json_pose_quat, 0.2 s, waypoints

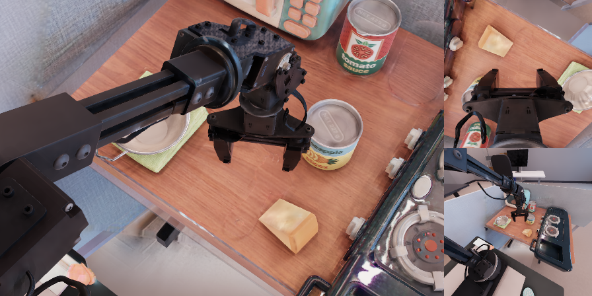R 265 -20 97, 0 -2 -100, -46 89 -2, 56. Camera 27 -151 611, 38 28 -88, 60 -80 0
{"arm": {"position": [0.265, -0.020, 0.097], "rotation": [0.004, 0.235, -0.972, 0.011], "gripper": 0.056}}

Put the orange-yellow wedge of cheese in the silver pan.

{"arm": {"position": [0.258, -0.041, 0.093], "rotation": [0.001, 0.306, -0.952, 0.006]}}
